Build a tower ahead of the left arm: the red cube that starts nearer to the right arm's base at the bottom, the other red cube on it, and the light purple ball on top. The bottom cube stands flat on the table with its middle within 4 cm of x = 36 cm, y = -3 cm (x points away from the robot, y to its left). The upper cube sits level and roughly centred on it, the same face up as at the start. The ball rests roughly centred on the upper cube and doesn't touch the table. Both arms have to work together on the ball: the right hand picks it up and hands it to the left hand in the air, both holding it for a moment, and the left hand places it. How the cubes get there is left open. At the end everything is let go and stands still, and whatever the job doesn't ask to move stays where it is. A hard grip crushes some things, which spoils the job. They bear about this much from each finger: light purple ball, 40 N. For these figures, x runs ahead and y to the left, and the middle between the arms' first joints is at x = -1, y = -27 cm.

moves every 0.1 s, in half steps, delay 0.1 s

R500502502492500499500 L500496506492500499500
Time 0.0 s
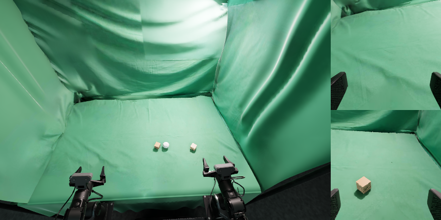C549 R559686328491530595599497511100 L405689318487531594598517508100

R500504504482500497500 L501492512484502499500
R501506508470500496492 L500482530472502498492
R501504512462500495492 L499470546466504498492
R501506516456500493492 L503468566464506497492
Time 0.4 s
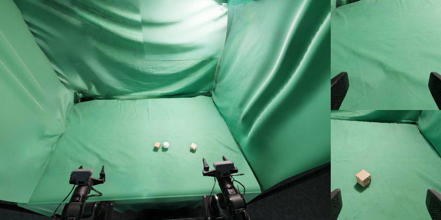C549 R559687329491541591599497511094 L405690320488544589598517505095

R501508518454500493500 L508470581464506495500
R501510518459500491494 L530480582471510492494
R501512518463496491500 L549486576475514488500
R499510516469496492500 L554492564479514488500
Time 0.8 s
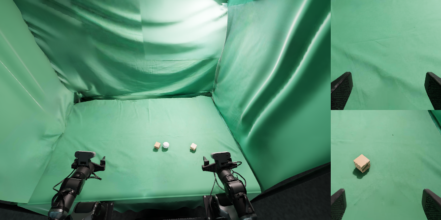C549 R559689331493563578599496512086 L407686332493561579599515497086

R495510516473490490500 L560496556481512489500
R493510516477486488500 L570500555481512489500
R491510515477482486500 L571502551481512489500
R491508517479480488492 L573502547483512491492
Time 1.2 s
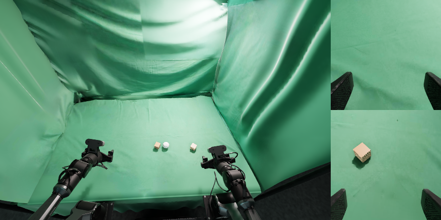C549 R558692333493574566598493518085 L417686341503570571599509488085

R491508519481478489492 L577504546482510493492
R489508519483476489500 L579506542482508493500
R487508519483474491500 L580510538482508493500
R486508521482472493500 L582510534484508495500
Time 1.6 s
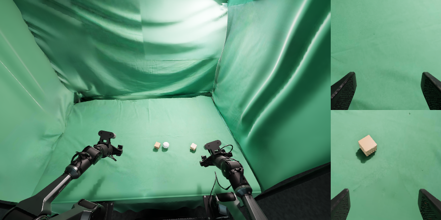C549 R556694336490583555594489533077 L430688349510578562598504479078

R486508521484472495500 L582512530484508497500
R484510525486470497500 L584514524484506497500
R482510527486470499500 L587514520486506497500
R482510527488470499500 L585514518486506499500
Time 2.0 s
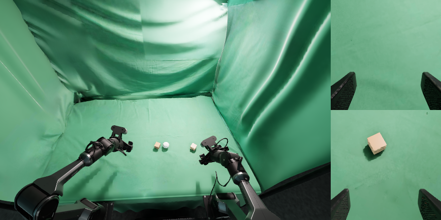C549 R554695339485587547588490546077 L442690354513582555597501475078

R482510531490470501500 L585516514486506499500
R484510533492468503500 L587516510488504501500
R484510533492468505500 L586518506488504501500
R483512535493468508500 L586518500488504501500
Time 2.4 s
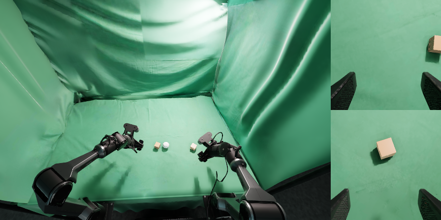C549 R551699344476590537578495563077 L458694356515587547596499470078

R483510539497468508500 L584518498490504503500
R483510537499470508500 L581518496490504503500
R488506527500478506500 L556512496492502501500
R490504523499482508500 L546510495494502502500
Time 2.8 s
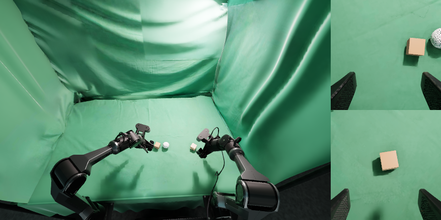C549 R549700349469589532568498573077 L469697356515589543595500468078

R490504521501484508500 L543508493
R492504522501484508500 L543508491496500502500
R493502520502486506500 L539508491
R495502518502488506500 L531506492496500502500
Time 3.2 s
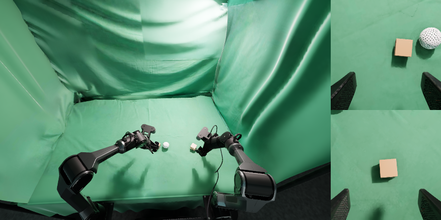C549 R548702353463588530562499578077 L475699355514590540594500467078

R495500514502490506500 L526504496
R495500512502492506500 L522502498
R495500512500492504500 L522502496498500502500
R495500512500492504500 L522504496
